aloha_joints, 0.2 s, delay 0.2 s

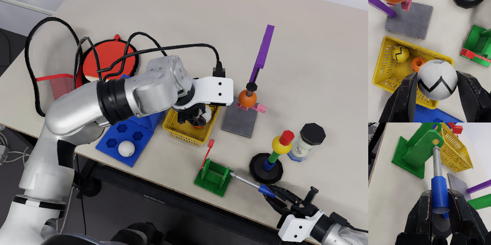R joints -31 -48 26 57 25 -69 69, 301 -149 76, 31 90 -32, 72 0 70, 16. L joints -98 35 -70 25 -39 70 -54, 368 41 160, 30 -30 -91, -90 -39 -17, 40. Camera 74 -59 687, 43 21 -88, 44 -90 0
[-1.710, 0.608, -1.229, 0.437, -0.689, 1.230, -0.936, 0.47, -0.533, -0.843, 0.456, 0.995, 0.433, -1.199, 1.212, 0.19]

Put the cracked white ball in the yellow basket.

[-1.577, 0.592, -1.172, 0.670, -0.663, 1.139, -0.805, 0.39, -0.533, -0.843, 0.456, 0.995, 0.433, -1.199, 1.212, 0.00]
